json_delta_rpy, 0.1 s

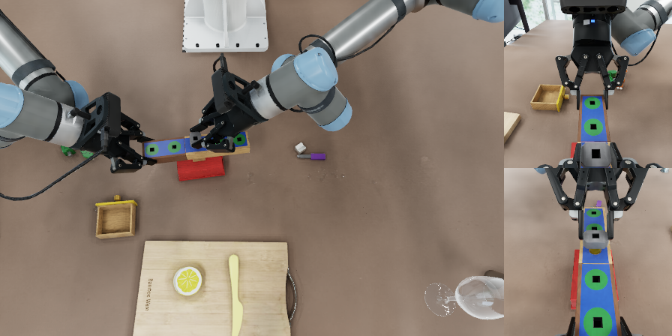R 499 -180 99, -7 64 -76, 99 11 0, 49. L 487 -70 140, 8 -77 -63, -99 -11 0, 36. Camera 848 10 803, -39 5 -92, 5 100 4

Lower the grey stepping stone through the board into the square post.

{"right": {"grip": 0.09}, "left": {"position": {"x": 0.0, "y": 0.0, "z": -0.7}, "grip": 0.00}}
